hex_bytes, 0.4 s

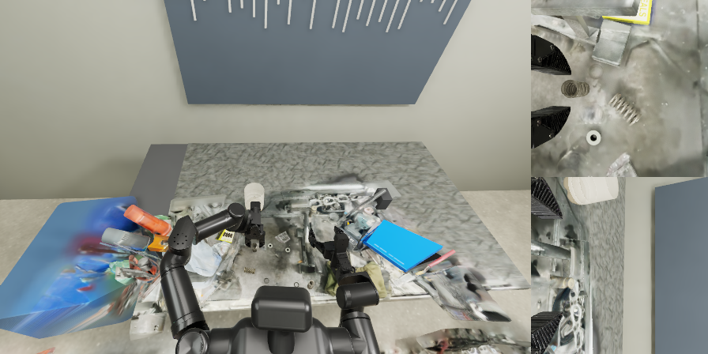R 290 973 580, -13 27 96, 99 1 13, 105. L -21 1121 566, 0 100 1, 100 0 1, 40. Camera 1199, 2 74 68, 100 -3 0

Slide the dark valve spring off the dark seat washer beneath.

8008008008008008000008457EE8048008008009CF
